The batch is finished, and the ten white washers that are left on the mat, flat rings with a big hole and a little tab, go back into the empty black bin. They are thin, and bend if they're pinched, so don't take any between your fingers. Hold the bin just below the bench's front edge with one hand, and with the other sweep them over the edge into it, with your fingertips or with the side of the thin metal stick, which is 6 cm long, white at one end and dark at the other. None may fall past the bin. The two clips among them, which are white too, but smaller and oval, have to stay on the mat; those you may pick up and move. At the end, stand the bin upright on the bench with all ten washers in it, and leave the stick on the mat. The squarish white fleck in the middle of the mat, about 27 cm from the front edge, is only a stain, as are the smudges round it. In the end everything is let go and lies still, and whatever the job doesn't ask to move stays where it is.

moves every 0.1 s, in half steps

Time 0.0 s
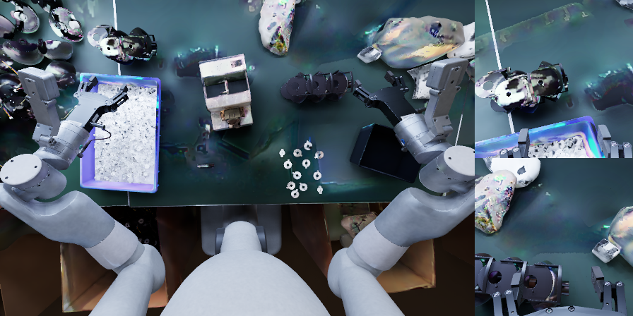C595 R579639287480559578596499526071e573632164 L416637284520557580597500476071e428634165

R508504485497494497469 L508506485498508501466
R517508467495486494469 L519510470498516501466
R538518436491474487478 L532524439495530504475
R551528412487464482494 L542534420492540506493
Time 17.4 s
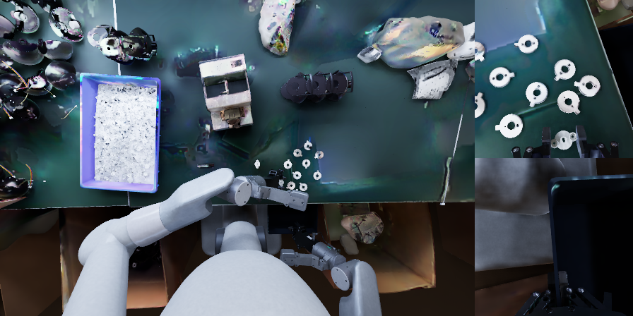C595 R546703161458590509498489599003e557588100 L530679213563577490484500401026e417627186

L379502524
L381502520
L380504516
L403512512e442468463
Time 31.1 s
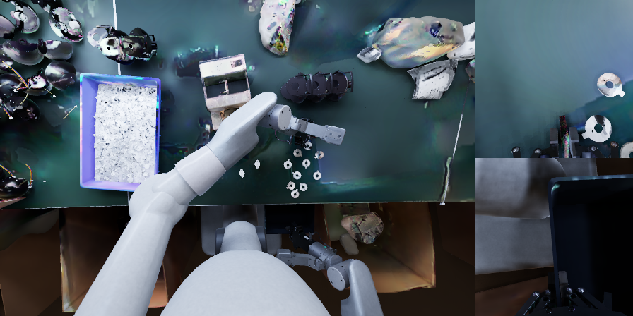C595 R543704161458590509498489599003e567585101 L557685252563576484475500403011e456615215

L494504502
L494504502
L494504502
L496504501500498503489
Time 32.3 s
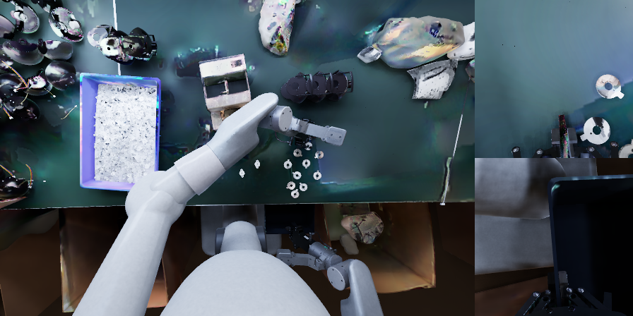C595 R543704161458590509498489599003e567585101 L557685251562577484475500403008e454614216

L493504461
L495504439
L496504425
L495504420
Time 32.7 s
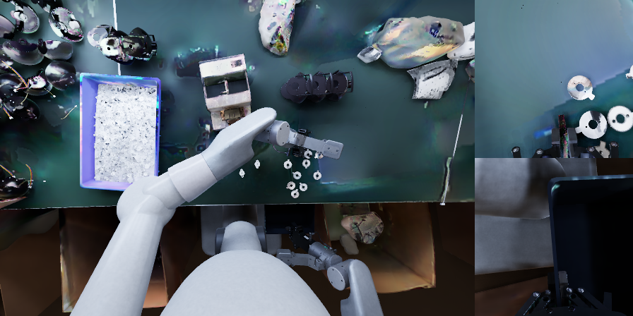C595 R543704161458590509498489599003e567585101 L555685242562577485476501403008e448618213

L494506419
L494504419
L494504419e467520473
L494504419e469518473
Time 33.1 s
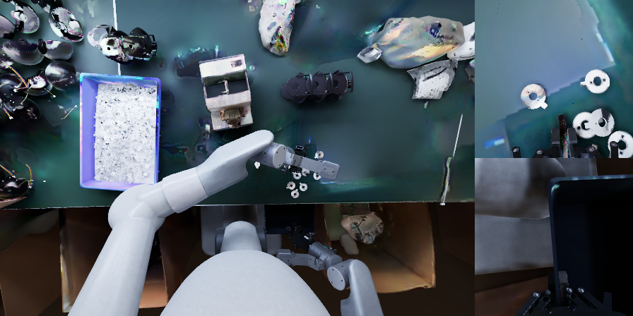C595 R543704161458590509498489599003e567585101 L553685229562577485476501403008e441623207

L494504419
L495504417497502500493
L494504416
L492504417
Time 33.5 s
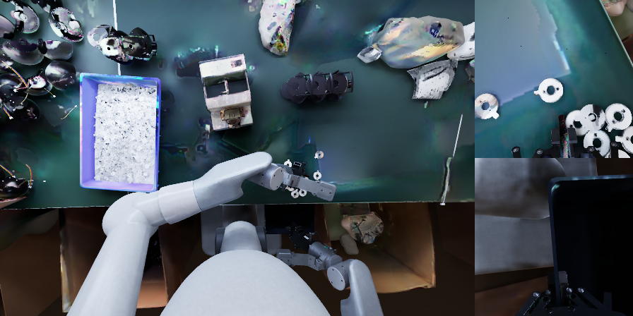C595 R543704161458590509498489599003e567585101 L552685216562577486475502403008e436626202

L492504417
L492504417
L493504414496504498493
L493502414494504500493
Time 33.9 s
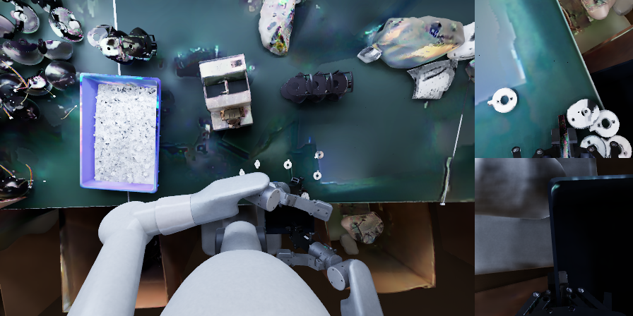C595 R543704161458590509498489599003e567585101 L551685203562577485474502403008e433628196

L493504414
L495504433
L496502449
L495482475
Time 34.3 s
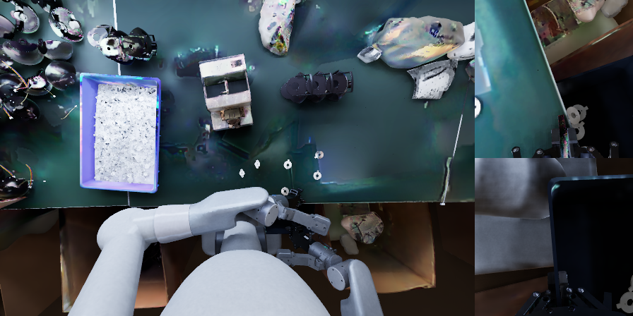C595 R543704161458590509498489599003e567585101 L549685194562577484474501403008e430629192

L494460490
L477454538499496498493
L455462586500490497493
L442472610502488499493e452480515
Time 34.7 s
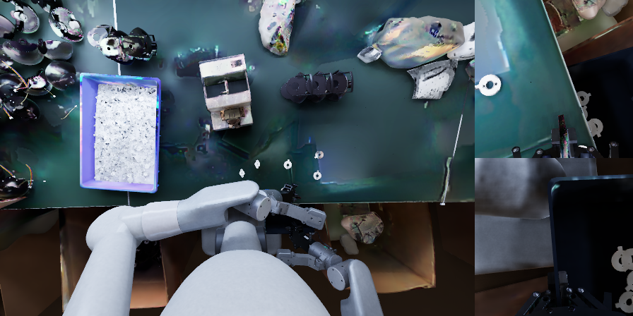C595 R543704161458590509498489599003e567585101 L542679202562577485477499403008e425627194

L442470610502488499493e456480514
L450472598503490497493
L456476585503492497493
L473482555502494499493
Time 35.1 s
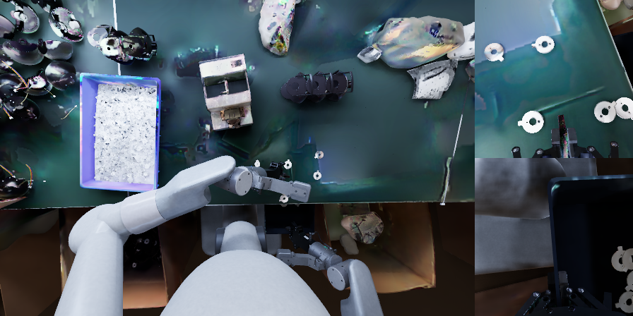C595 R543704161458590509498489599003e567585101 L532676220563577489483500401008e418624197

L485486534
L496490514
L501492507
L504492502
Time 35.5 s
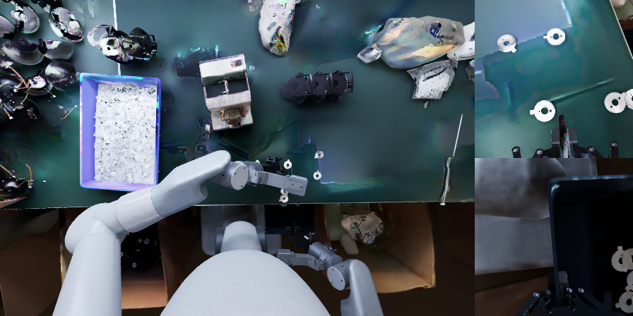C595 R543704161458590509498489599003e567585101 L530675223563577490484500401008e417623198

L504492502
L504492502
L504492502
L504494502
L503496500
L502496499
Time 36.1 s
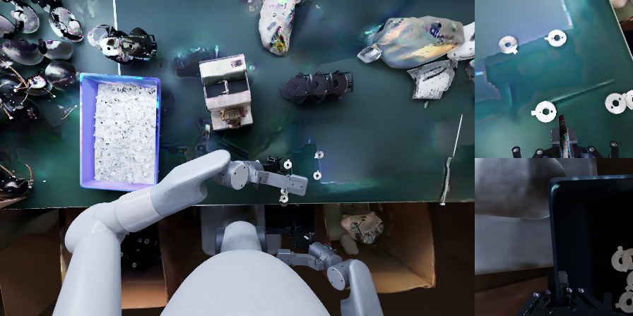C595 R543704161458590509498489599003e567585101 L531674223563577490484500401008e417623198

hold
hold
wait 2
R513500500 L518504511500494500493
R526500499 L535508525500490500493
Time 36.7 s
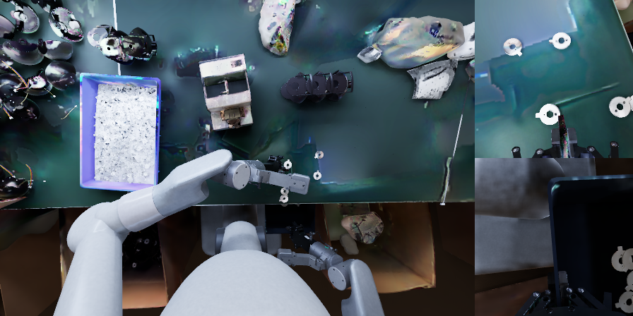C595 R544703162457590509498489599003e567585101 L533674225563577492487501401008e420623198

R537502497 L565514542499486498493
R541502496 L584520552499480498493
R543502498 L596520560500478500493
R541502499 L600522559498478501493
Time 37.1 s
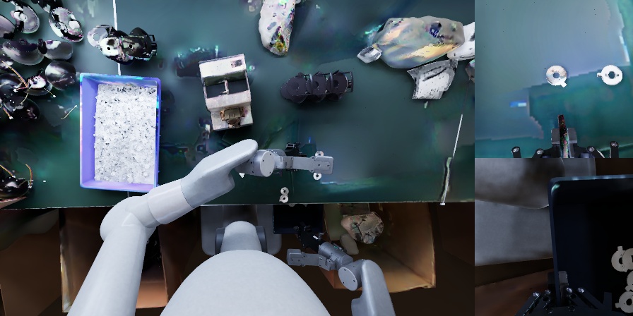C595 R552703161457590509498489599003e571585101 L549678236564577501501501400008e436626201

R540502497 L595520556497478500493
R541502499 L588518557500478500493
R533502498 L554528533500486500493
R526502499 L525536508
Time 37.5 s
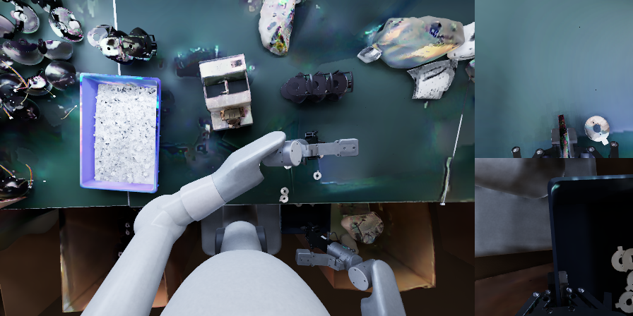C595 R559703161458590509498489599003e574585102 L564682245564576508512500401008e453626201

R513500500e490510501 L504532499
R507500499e483510499 L503518492
L504510483500502500493e495498507
L502508477498504501493e491496508
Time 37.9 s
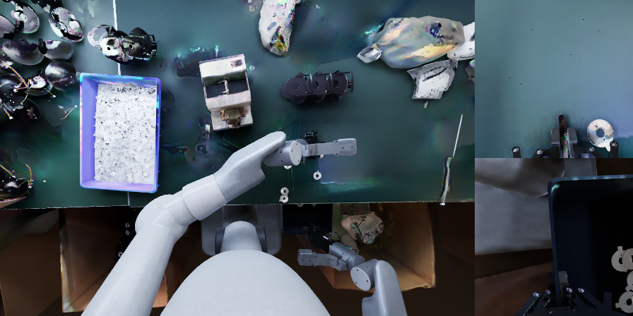C595 R560703161458590509498489599003e572586102 L565685245564576508512500401008e453626201

L498506470500510503493
L500506460498512501493
Re486508499 L501506446500516500493
Re484510500 L501506433500518500493
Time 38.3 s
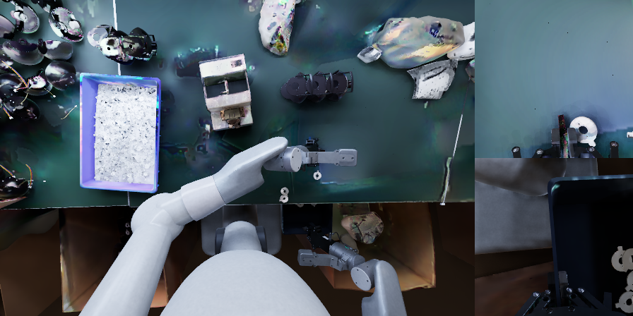C595 R560703161458590509498489599003e571586102 L565685237564576503503501400008e451625202

L501508428498518501493
L500508423498518501493
L498508423498520501493
L498510423498520501493e484502500
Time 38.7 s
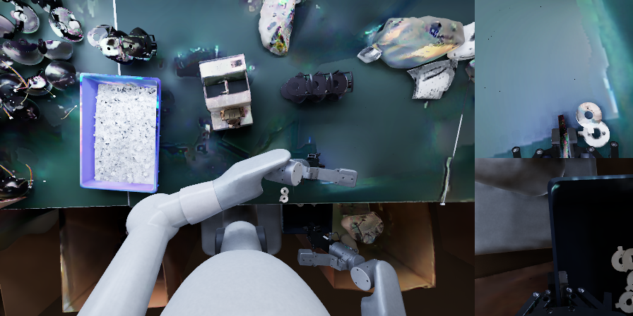C595 R560703161458590509498489599003e570587102 L565685224564577494490501400008e449626201

L496508425498518501493
L491506428498518501493
L488506434500518500493
L490506433500520500493
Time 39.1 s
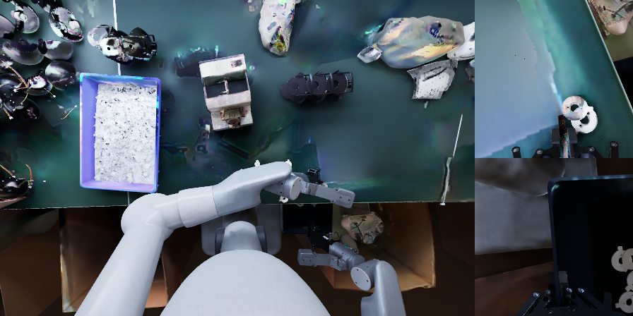C595 R560703161458590509498489599003e570587102 L564685210563576486478500403008e447626201

L489506428498520501493
L487506429500518503493
L484506432501518502493
L483506431500518500493
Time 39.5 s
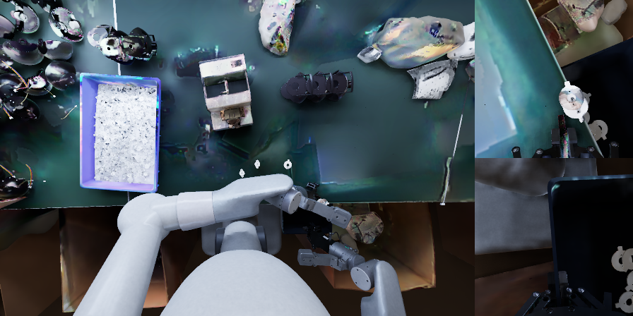C595 R560703161458590509498489599003e570587102 L562685198560577478465501406008e445626201

L486506446498514501493
L490506464498508501493
L491484487
L492462499
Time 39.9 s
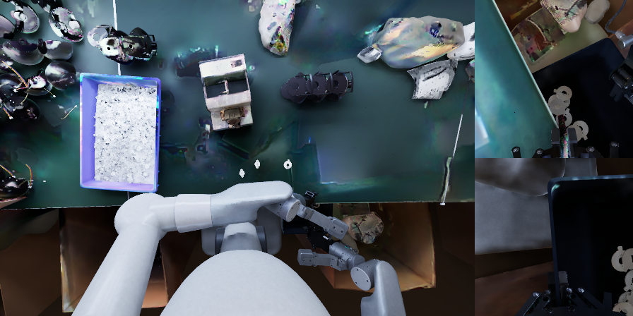C595 R560703161458590509498489599003e570587102 L560683192559577474460500408008e442626201

L466460537500490500493
L439472570502480499493
L419484590501476502493
L418480591501474502493
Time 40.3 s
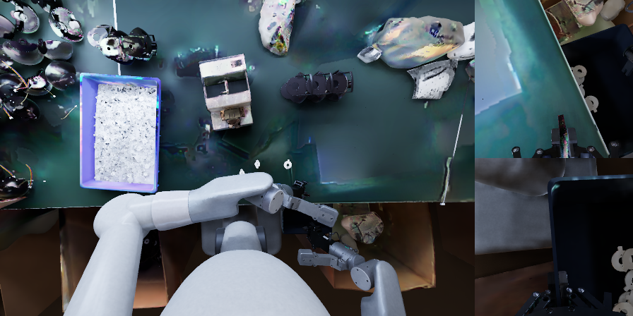C595 R560703161458590509498489599003e570587102 L549677205562577482472500404008e431625202

L425482582501476502493
L437486567500480500493
L458492544500488500493
L474496525500492500493
